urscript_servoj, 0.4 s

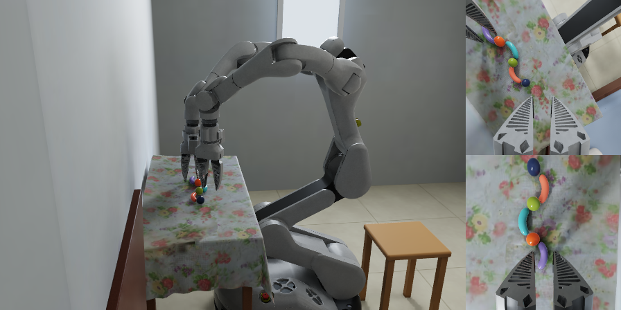R joints 34 -17 -134 -76 57 -32 44, 571 -94 20, 4 7 -100, 100 4 5, 47. L joints -52 36 140 -101 -32 14 -57, 500 183 105, 0 0 -100, -87 50 0, 46. Camera 573 1787 811, -9 -93 -34, -100 10 0
servoj([0.5935, -0.2970, -2.3372, -1.3189, 1.0024, -0.5626, 0.7639]) # right
rq_move(155) # right
servoj([-0.9085, 0.6281, 2.4463, -1.7707, -0.5638, 0.2521, -0.9907]) # left
rq_move(156) # left

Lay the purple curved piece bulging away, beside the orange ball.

servoj([0.7118, -0.3493, -2.3373, -1.4253, 1.0215, -0.5992, 0.7996]) # right
rq_move(154) # right
rq_move(153) # left
